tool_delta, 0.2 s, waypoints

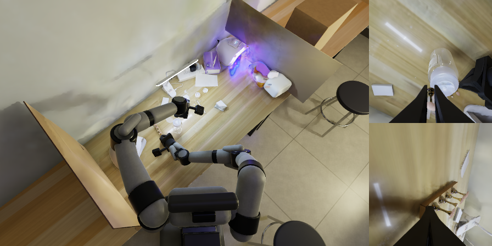R -129 1159 454, -53 54 66, -34 -84 42, 0. L -11 1010 517, 1 100 5, -16 5 -99, 8. Camera 1174, 0 91 42, 100 0 0

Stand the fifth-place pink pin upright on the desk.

R499494501503500500500 L587494584501502499495
